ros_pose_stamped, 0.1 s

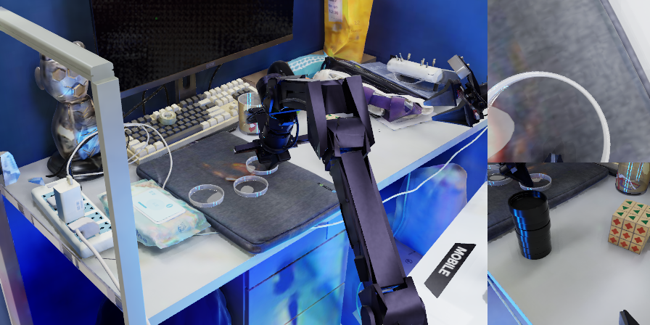R 225 -325 137, 75 58 -32, 60 -80 -2, 72. L 473 -43 39, 36 -25 -90, -57 -82 0, 0. Camera -198 897 725, 53 -68 -51, -79 -62 0
right_pose: {position: {x: 0.2250, y: -0.3254, z: 0.1370}, orientation: {x: -0.772, y: -0.254, z: -0.550, w: 0.193}}
right_gripper: {position: 0.0716}
left_pose: {position: {x: 0.4730, y: -0.0428, z: 0.0387}, orientation: {x: 0.928, y: -0.294, z: 0.217, w: 0.068}}
left_gripper: {position: 0.0000}

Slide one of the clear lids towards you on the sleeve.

right_pose: {position: {x: 0.2249, y: -0.3253, z: 0.1369}, orientation: {x: -0.772, y: -0.254, z: -0.550, w: 0.193}}
right_gripper: {position: 0.0719}
left_pose: {position: {x: 0.4503, y: -0.0446, z: 0.0429}, orientation: {x: 0.926, y: -0.294, z: 0.224, w: 0.071}}
